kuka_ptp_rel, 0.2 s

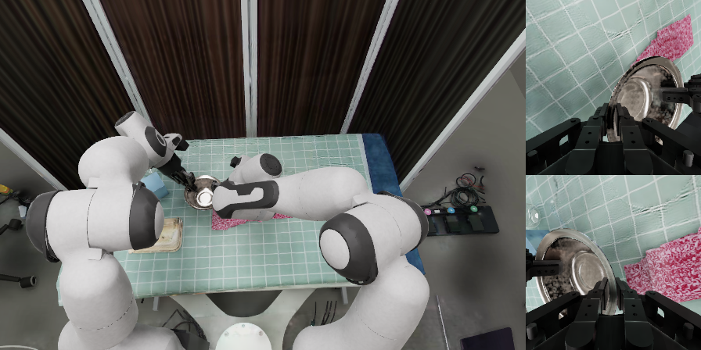R joints -15 29 49 -131 18 169 -27, 482 118 112, 7 50 -86, -12 -85 -51, 9. L joints -8 21 16 -121 -37 118 9, 512 222 114, -19 -48 -86, -32 -80 51, 9. Camera -17 -49 1189, 49 2 -87, 8 -100 2

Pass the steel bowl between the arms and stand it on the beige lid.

R: PTP_REL {A1 0.01, A2 0.00, A3 0.00, A4 0.00, A5 0.01, A6 0.02, A7 0.08}
R: GRIP(22.7)
L: PTP_REL {A1 0.11, A2 0.05, A3 -0.10, A4 0.04, A5 0.00, A6 0.00, A7 0.06}
L: GRIP(0.0)
